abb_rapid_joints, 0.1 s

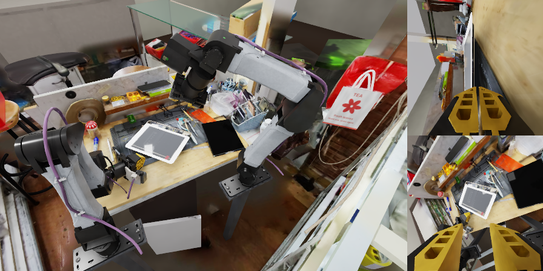R joints 51 72 92 -80 22 79, 210 -95 316, 57 12 -81, -41 -81 -42, 40. L joints -7 111 14 66 58 110, 265 86 38, 35 -90 -27, -20 21 -96, 0. Camera -266 75 682, 61 -32 -73, -45 -89 1
T_ROB_R: MoveAbsJ [51.2,72.0,91.7,-80.4,21.7,78.6], vmax, fine, tool0;
T_ROB_R: g_MoveTo 39.8;
T_ROB_L: MoveAbsJ [-7.5,110.8,14.1,66.0,57.8,110.3], vmax, fine, tool0;
T_ROB_L: g_MoveTo 0.0;

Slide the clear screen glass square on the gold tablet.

T_ROB_R: g_MoveTo 40.3;
T_ROB_L: MoveAbsJ [-8.0,110.4,14.5,65.9,57.4,109.9], vmax, fine, tool0;
